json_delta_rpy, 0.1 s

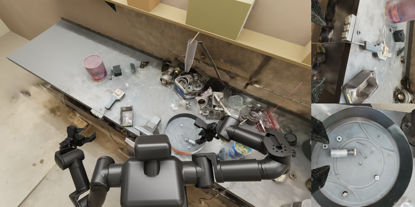R 284 -312 125, 18 28 -94, 85 -53 0, 45. L 375 447 145, 76 -29 -58, -35 -94 1, 95. Camera -146 -30 1287, 53 0 -85, -3 -100 -3

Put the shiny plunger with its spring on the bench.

{"right": {"position": {"x": 1.6, "y": 0.5, "z": 0.1}, "rotation": {"roll": 0.1, "pitch": -0.1, "yaw": -0.1}}}
